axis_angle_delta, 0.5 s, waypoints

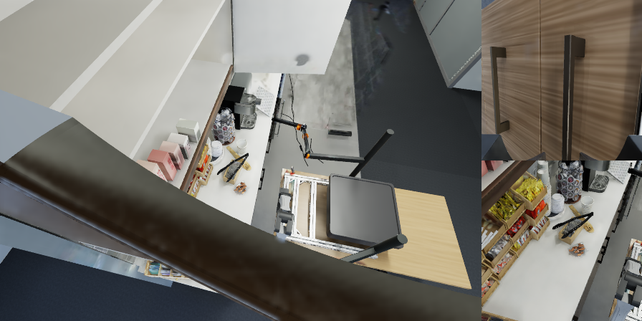R 144 386 100, 75 19 -64, 65 2 76, 38. Camera 156 680 1719, 12 -53 -84, -98 -22 0

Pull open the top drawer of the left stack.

position: 2.6 1.0 -1.6; rotation: 0.82 -0.11 0.56 0.9; gripper: 3.8
